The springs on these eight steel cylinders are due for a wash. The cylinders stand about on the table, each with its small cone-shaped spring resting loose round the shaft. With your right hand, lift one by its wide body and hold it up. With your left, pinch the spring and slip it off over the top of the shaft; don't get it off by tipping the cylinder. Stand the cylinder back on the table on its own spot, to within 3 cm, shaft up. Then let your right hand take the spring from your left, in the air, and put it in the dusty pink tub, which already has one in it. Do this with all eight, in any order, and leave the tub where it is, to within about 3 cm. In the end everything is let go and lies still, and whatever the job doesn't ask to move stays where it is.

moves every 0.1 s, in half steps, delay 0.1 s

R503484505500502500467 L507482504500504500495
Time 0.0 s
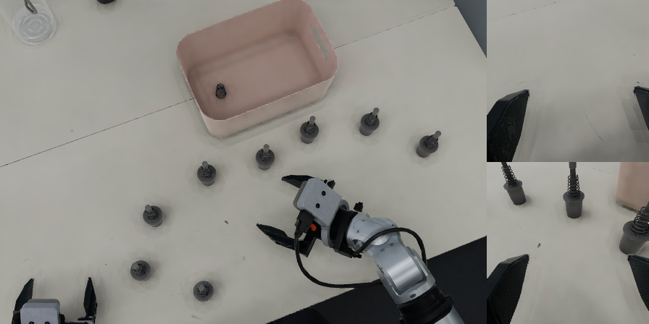C572 R508725306418542539546506589081e568705248 L429730277496540592600507501082e458706197

R505470510501502498467 L511466510502508501495
R518466535500508494481 L537440529505522497491
R529472558501512492500 L557422544508536496493
R530492569499514489500 L585414560511550493490
R530510569497516489500 L603420564511556491492
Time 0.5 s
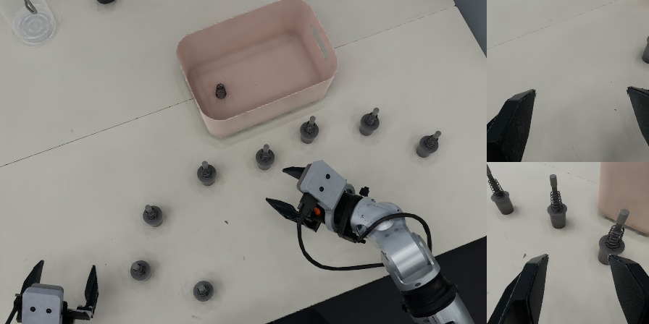C572 R511720314422544544550502586049e567704253 L437717285514536592598507483068e453705201

R517522550498512493500 L621432562510560489488
R508526532500508494500 L629442556506562487492
R503516516 L635454550505562485488
R499504508 L639464545505562485491
R501498504 L627476536501556485488
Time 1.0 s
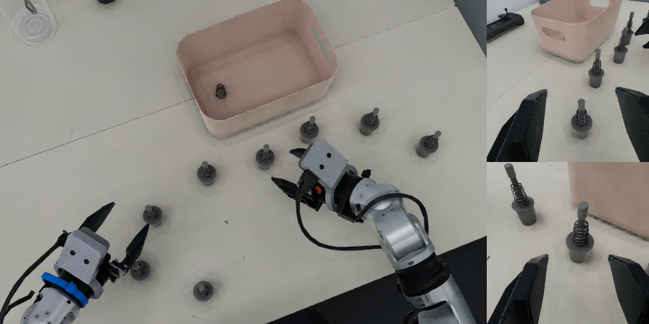C572 R512724320426548547555502584049e566704257 L465702299557524579580503441050e445704218

R501498504 L616480531500552487492
R501496504 L595486524499542491491
R501496504 L578490520499536491494
R501498504 L554492514499526496495
R501498503 L538492513501518496500
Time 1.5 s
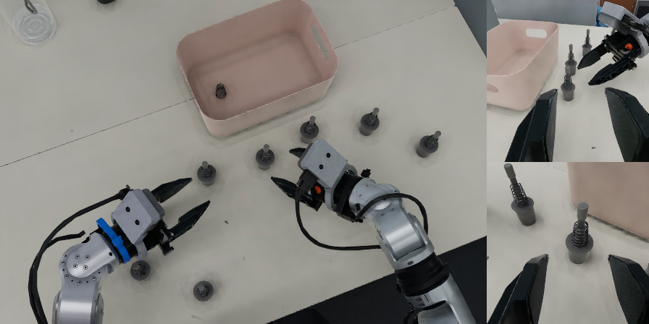C572 R512723321426548547555501584049e566704258 L486699304580519556558498418036e446704232

L521494507501510498500
L509494505
L503492503
L503490505
L501490504
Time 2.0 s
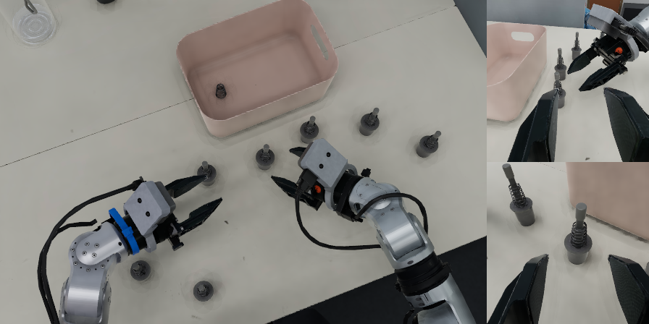C572 R512723321426548548555501584049e566704258 L488699304583519553555497416035e446703235

L501490504
L501492503
L501496503
hold
hold
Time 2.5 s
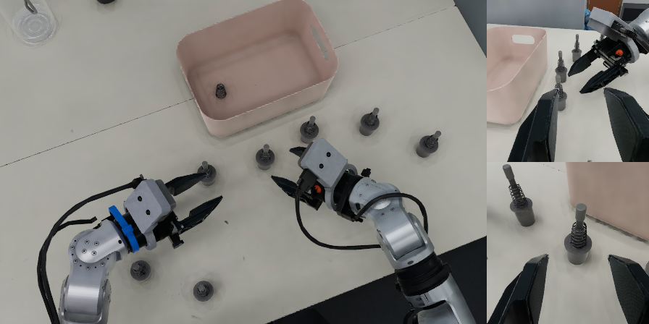C572 R512723321426548548555501584049e565704258 L488698305583518553554498416035e446703236

hold
hold
R494512506
R487522513
R477538518
R470548520497498501500
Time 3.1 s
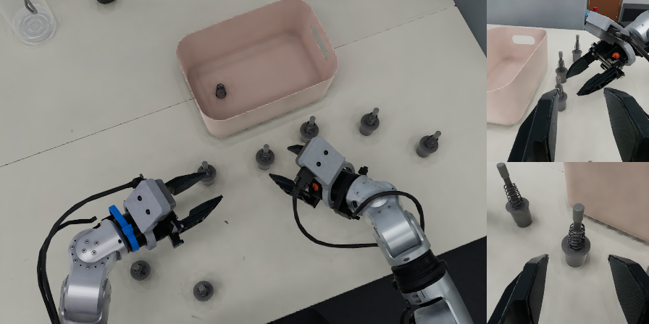C572 R511726323426547548555501583049e564705259 L488698305583518553554498416035e446703236

R471548518
R477542513
R480532508
R483524507
R486516504
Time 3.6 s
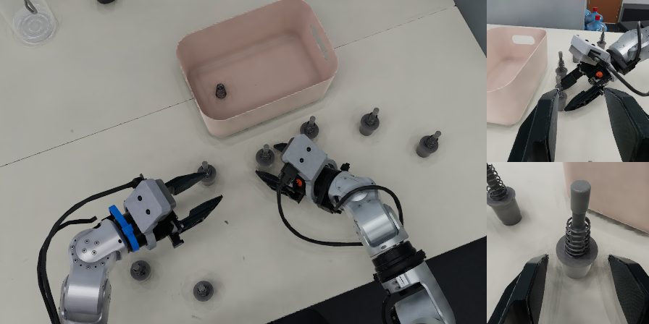C572 R506734326426548547555502584049e559706262 L488698305583518553554498416035e446703236

R489512501
R492506499500498500462
R492504499500498500462
R492502499500498500476
R494502500500500500487
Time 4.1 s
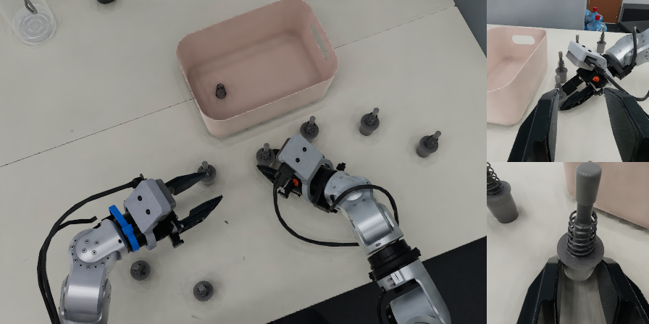C572 R505735327426548547555502584026e558706263 L488698305583518553554498416035e446703236

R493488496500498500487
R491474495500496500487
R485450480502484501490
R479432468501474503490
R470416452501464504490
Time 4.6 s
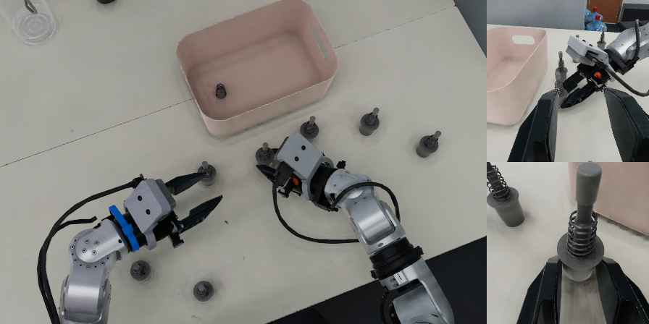C572 R505729324424549543549501587026e560704264 L488698305583518553554498416035e447703236

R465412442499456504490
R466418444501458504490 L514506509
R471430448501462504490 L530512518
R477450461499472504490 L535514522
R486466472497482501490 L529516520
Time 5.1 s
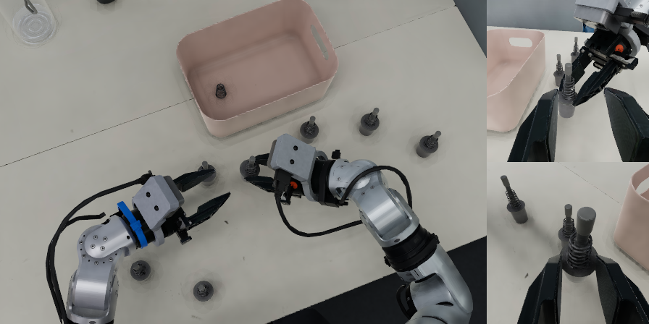C572 R498713314414547520523500597015e563700268 L493699307583517552554498416035e448704238

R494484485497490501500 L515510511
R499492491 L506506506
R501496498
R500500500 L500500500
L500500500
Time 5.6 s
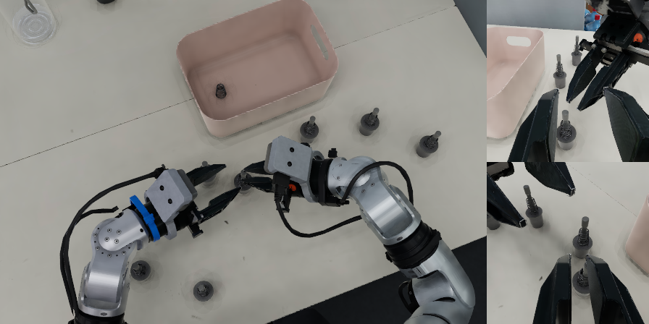C572 R498711312413547516519501598012e564699269 L495701309583518553554498416035e450704240

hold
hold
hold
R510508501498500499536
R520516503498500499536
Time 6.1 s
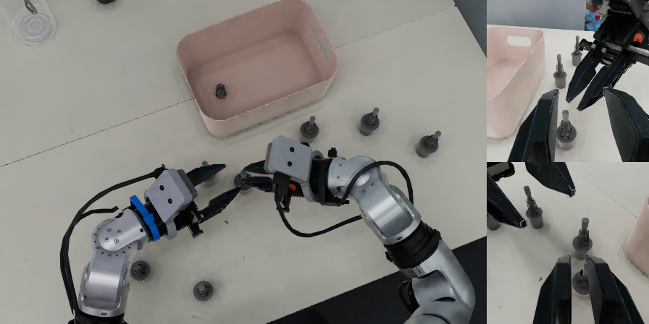C572 R498712312413547516519502598025e564699269 L495701309583518553554498416035e450704240

R536530506500498500523
R546538509502496501505
R540540511
R528538511
R512532508503498499500
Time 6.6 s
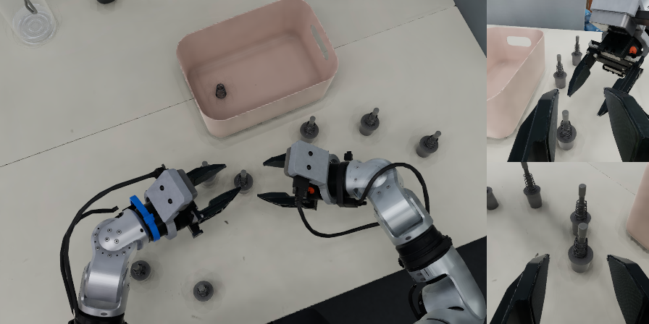C572 R506720313413547514517502599048e567699266 L495701309583518553554498416035e450704240

R499526504
R496516501
R496506501
hold
hold
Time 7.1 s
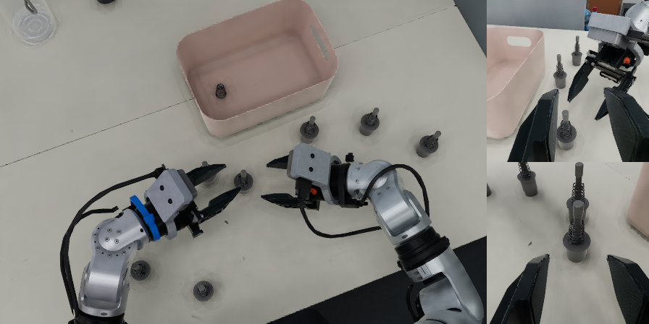C572 R506724314413548513516502599048e566700266 L495701309583518553554498416035e450704240

hold
R497498501
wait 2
R487514502
R475530504
R464544507
R463552509
R468546506
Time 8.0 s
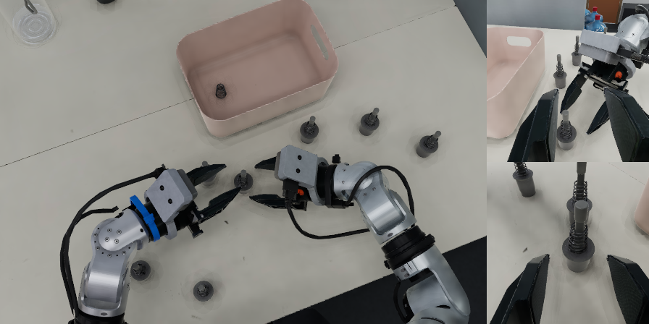C572 R499729315413547513516502599048e562702267 L495701309583518553554498416035e450704240

R478540503
R487526500
R491516501
R494508500500500500464
R494504500500500500464
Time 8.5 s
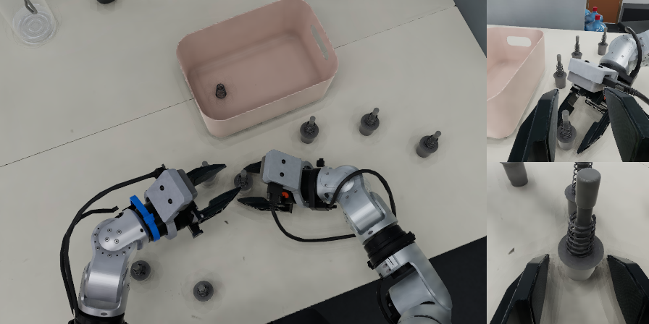C572 R496735315413548513516502599035e557703268 L495701309583518553554498416035e450704240

R496502499500500500477
R497502497500500500487
R497490497500498500487 L489496494
R495478496500498500487 L476490490
R491456490500492500490 L463484483
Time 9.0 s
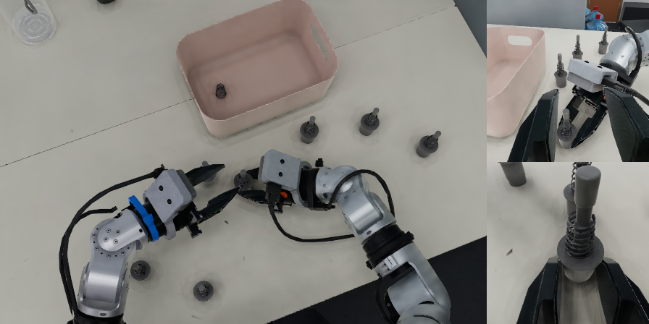C572 R496734315414549513516502599026e557703268 L493700308583519553554499416035e449704239

R487434487501486503490 L460480480
R481418481501478503490 L466484482
R477408475501472504490 L475486485
R479416476499474504490 L485498493499508497500
R480428477497476503490 L491506501499516497500
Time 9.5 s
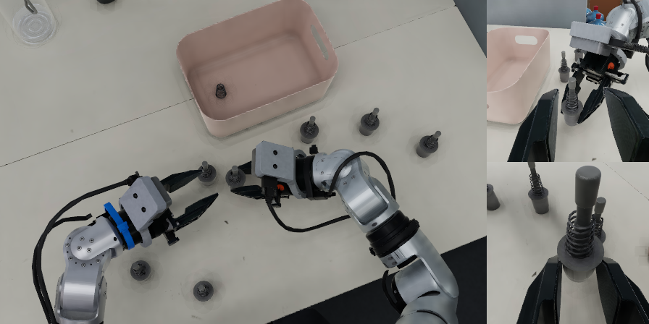C572 R492719312412548500501501600026e559699272 L487697305584519552553499415035e446702238

R487448483497482501490 L494514511499524497500
R491462489499488502490 L496522511498528499500
R496478492499494502490 L501522511498524499500
R499486497 L505518510498516499500
R500490500 L504512506498508499500
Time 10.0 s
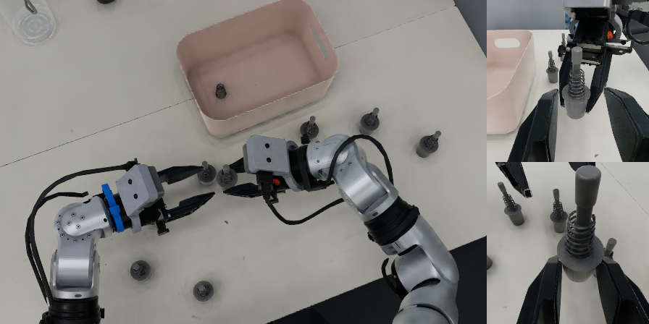C572 R490712309413548492493502600026e558696276 L487700307592518536537499407035e446699243

R500490500 L501506503
R499490502
R499490502
R499492502
R501496503
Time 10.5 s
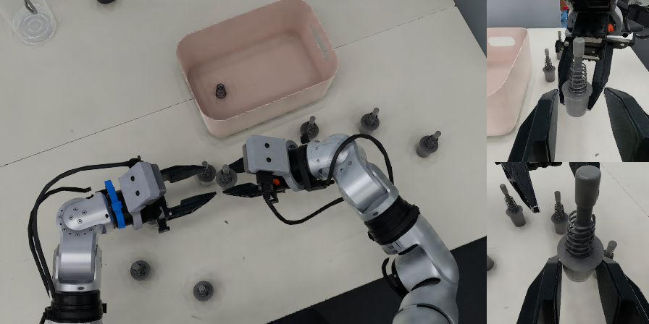C572 R490711309412547492492502600026e558696276 L487701307592518535536498407035e446699244

hold
hold
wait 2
L513504506503500497500
L525508513506500496500
L529512514
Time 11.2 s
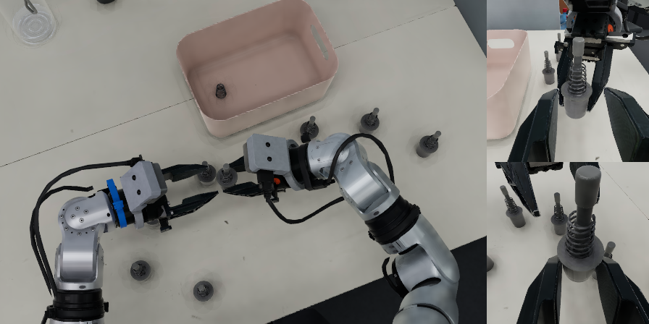C572 R490711310412547492492502600026e558696276 L489701308593515534535499406035e447699245

L525514513
L518510508
L515508507
L509506505500498500474
L508504503500500500474
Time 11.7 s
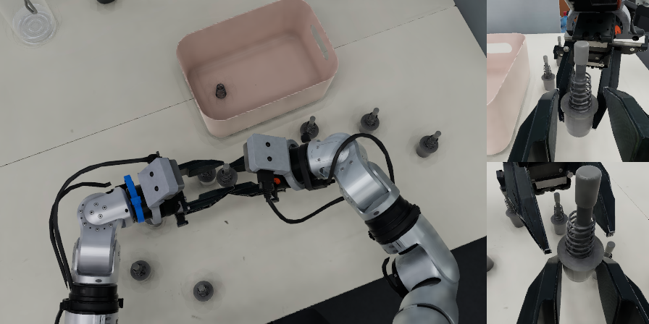C572 R490711310412547492492502600026e558696276 L494703310593515535535499406023e450700246

L504504501500500500486
L500504500500500500492
L500492500500500500493
L500480500499500502493
L501460498
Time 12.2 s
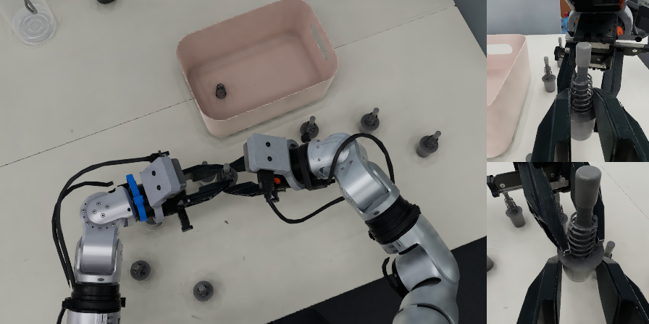C572 R490711310412547492492502600026e558696276 L494702310593515535535499406017e450700247

L501442498
L501438498
L501438498
L501450498
L499462497
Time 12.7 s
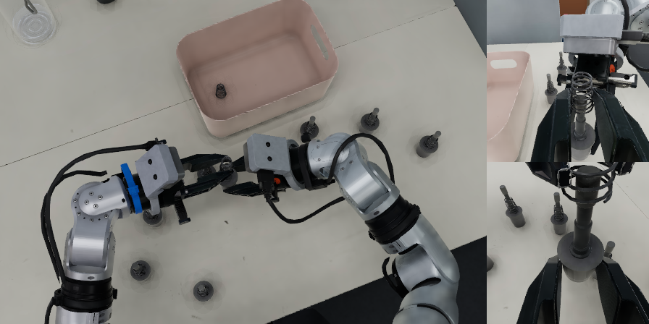C572 R490711310412547492492502600026e559696276 L494690310593515535535500406017e448696249

R504508506500506500490 L485476493
R511514512500514500490 L470484488
R521530524500528500490 L460490482501500498490
R527542532499538497490 L455496478501504496490
R538556544499552497490 L475514485503508492490
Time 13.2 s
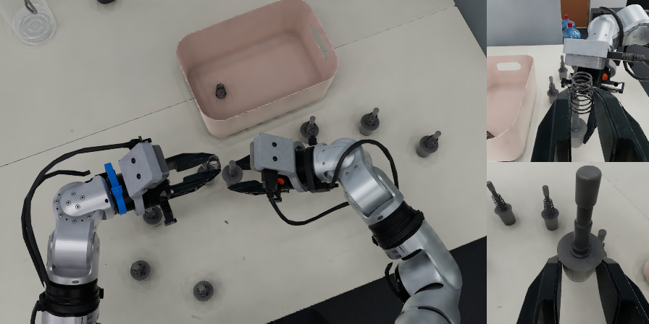C572 R494716313412547504506503600026e559699273 L488687308593515534535500406017e446695249

R544564553501558498490 L498528493501512490490
R544560551501558498490 L530544506501514490490
R541554548501552496490 L549554512501514492490
R534548537501542496490 L552552513500512494490
R528548529501532496490 L544542513501510498490
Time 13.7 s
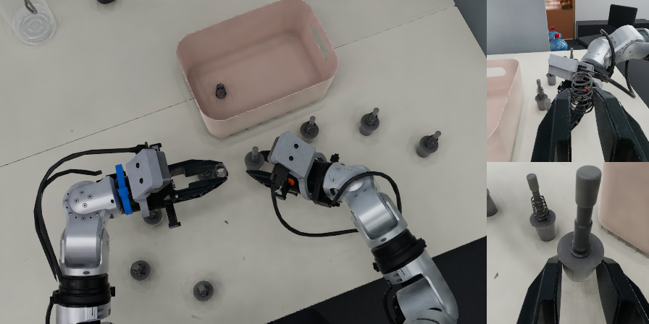C572 R502728323421548538545503589026e559704265 L495694309597506525525498403017e450697250

R520542517501520498490 L533530509500508500490
R511538510501514498490 L523522506500506500490
R506530502501506498490 L512514502
R501522496 L506508502
R500516494 L503504499
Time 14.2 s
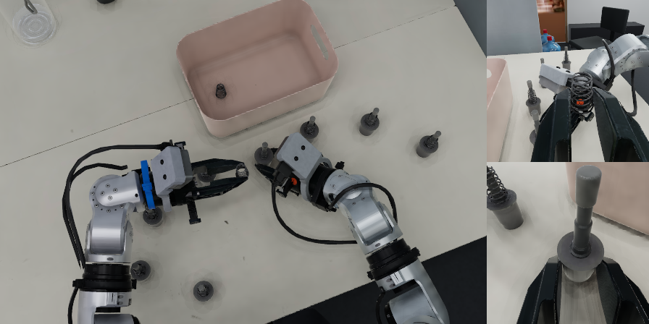C572 R505734326426548547555502584026e557706262 L499698310598505521521498402017e454698252

R498514493
R498510493499500497528 Le489492501
R497508491499500497528 Le489492501
R503498486498498499519 L503498499
R511490480 L504498501
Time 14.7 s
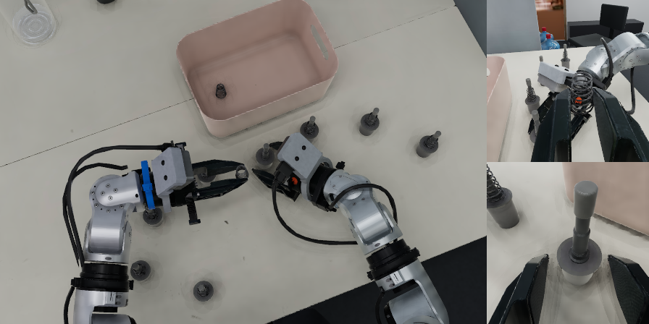C572 R505734326426548548555502584051e558706262 L500699309598506520520498402017e453697252

R518466479501488503500
R518444479504480508500
R508424475508468515500
R501412471509460522500
R494398460509452528473
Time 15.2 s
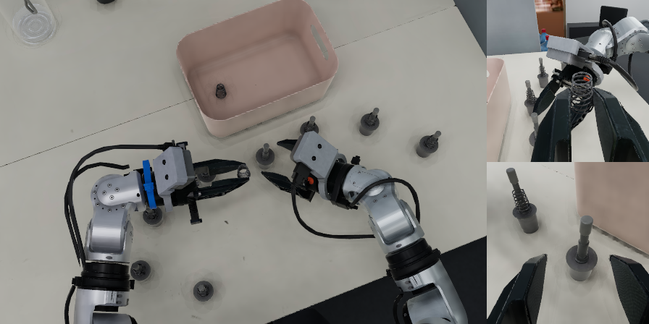C572 R508721322416540536540501592051e563703263 L500699310598505520520498402017e453697253

R489388452511446531473
R486394449509450530484
R487406449505454529500
R487426458502462524500
R484440465500470519500
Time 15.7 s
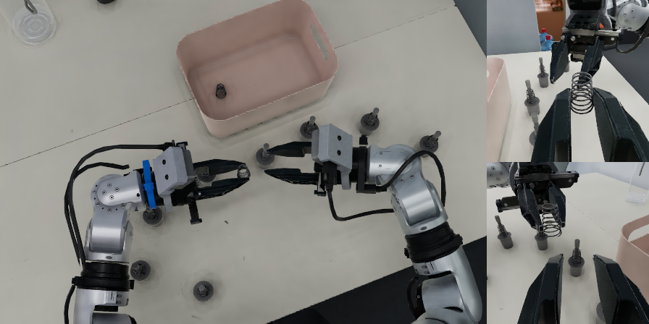C572 R505698313402518504504499600025e566699267 L500699310598506520520498402017e453697253

R482466479498482512500
R479482487498490506500
R485496493497494503500
R492502493
R499504497
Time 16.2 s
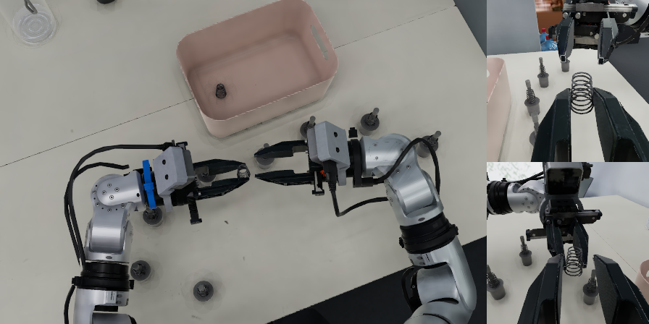C572 R501693310401512495495499600025e564698270 L500699310598506520520498402017e453697253

R499504497
R499504497
hold
hold
hold
hold
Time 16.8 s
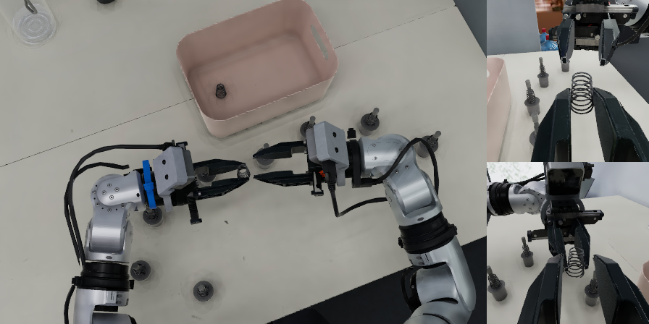C572 R501693310401512494494500600025e564699270 L500699310598506520520498402017e453697253

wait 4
R489504501
R479508499496502501500
R475510500
R475508500
R481504500
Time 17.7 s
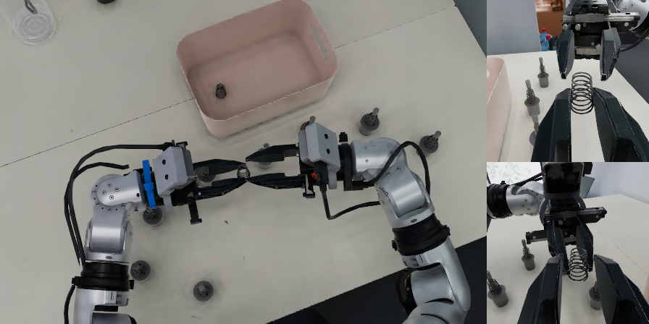C572 R498695309401511495495504600025e563700269 L500699310598506520520498402017e453697253

R485502499
R489500501
R491500501
R496500501502498501482
R498500499502498501482
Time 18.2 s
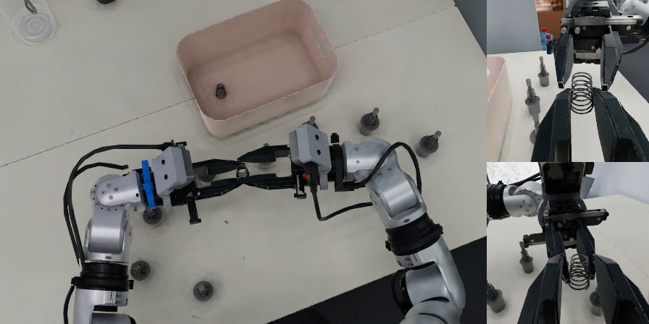C572 R496696309401510495495503600016e561700270 L499699310598506520521498402017e453697253

R500500500501500498491
R500500500501500498493
R498500499503500499493
R500500500503500499493
hold
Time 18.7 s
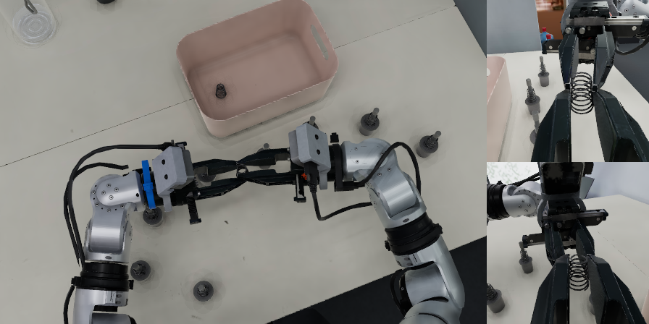C572 R496696309401511495495503600014e561700270 L499699310598506521521498402017e453697253

L498498499500500500518
L496498499500500500518
R505494510499504497490 L488496498500498500513
R511488523500510494490 L476496496499494502500
R508488551499526485490 L485492499497484508500
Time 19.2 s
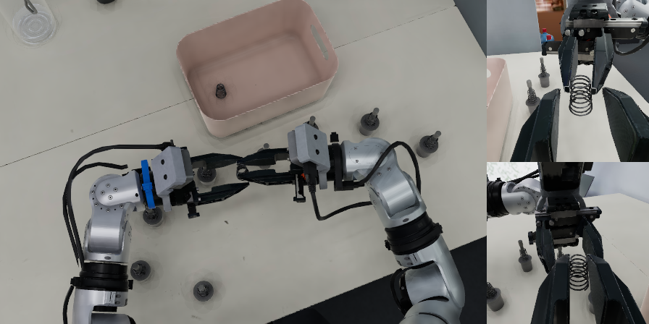C572 R496696311401514497497503600014e561699272 L498698310598506521521499402034e452697252

R500488574499538478490 L499494504494476513500
R492498594495550471490 L517490506493474515500
R488510604492558466490 L525492508493474515500
R490524604487564464490 L523498508492480510500
R493534601483566463490 L515504505493486508500
